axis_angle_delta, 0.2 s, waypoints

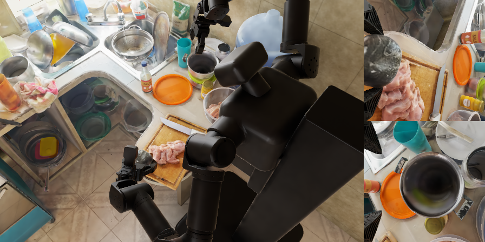R 494 -266 249, 22 13 -97, -80 59 -10, 95. L 322 248 59, 38 -68 -62, -87 -50 2, 84. Camera -212 580 1222, 39 -42 -82, -74 -68 0

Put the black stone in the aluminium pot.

right position: 0.0 0.0 0.0; rotation: 0.70 -0.53 -0.47 0.1
left position: 2.2 -4.5 4.4; rotation: -0.03 -0.98 -0.21 2.0; gripper: 4.2
